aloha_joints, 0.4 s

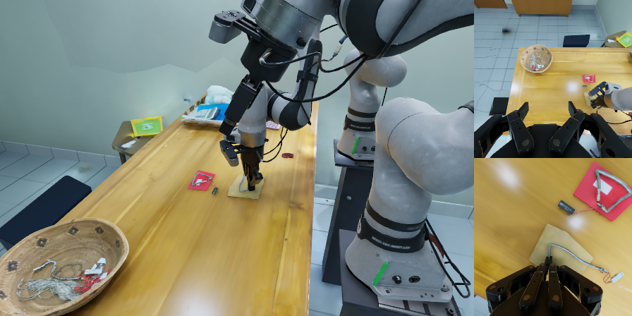R joints 33 25 10 -133 -11 157 18, 362 53 19, -1 -1 -100, 56 -83 0, 5. L joints 9 -64 4 -164 -2 127 10, 345 365 386, 46 0 -89, 2 -100 1, 89. Camera 203 850 603, 22 -84 -50, -97 -25 0
[0.158, -1.109, 0.065, -2.861, -0.040, 2.222, 0.181, 1.00, 0.573, 0.431, 0.183, -2.327, -0.191, 2.732, 0.312, 0.05]

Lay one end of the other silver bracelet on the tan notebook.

[0.158, -1.109, 0.065, -2.861, -0.040, 2.222, 0.181, 1.00, 0.574, 0.429, 0.183, -2.324, -0.192, 2.730, 0.316, 0.00]
